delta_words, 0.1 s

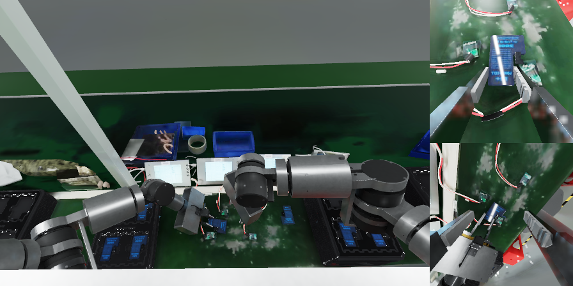R 68 696 256, -5 100 -2, 44 0 -90, 67. L -23 817 261, 63 77 -10, -16 -1 -99, 32. Base. Camera 848, -1 78 63, 100 1 0

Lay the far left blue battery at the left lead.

R right 0 tipaway 0 close 1 L down 3 tipaway 0 close 17 B500500500
